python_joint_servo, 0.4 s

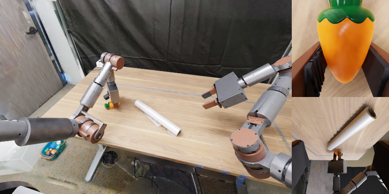R joints -32 114 143 -85 -13 126 77, 665 -130 177, 0 67 -74, -100 1 0, 64. L joints -136 -96 93 -78 0 123 -144, 694 346 26, 0 0 -100, 81 59 0, 35. Torso joints 504. Base. Head 14 40. Camera 146 20 592, 74 18 -65, 24 -97 0
right.servo_j([-0.560, 1.992, 2.503, -1.490, -0.226, 2.192, 1.338])
right.gripper.move(0.064)
left.servo_j([-2.370, -1.667, 1.623, -1.355, -0.003, 2.144, -2.521])
left.gripper.move(0.035)
torso.move(0.504)
base.move(0.000, 0.000, 0.000)
head.move(0.248, 0.697)

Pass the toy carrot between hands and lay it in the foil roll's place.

right.gripper.move(0.063)
left.servo_j([-2.404, -1.668, 1.654, -1.359, -0.033, 2.189, -2.449])
left.gripper.move(0.031)
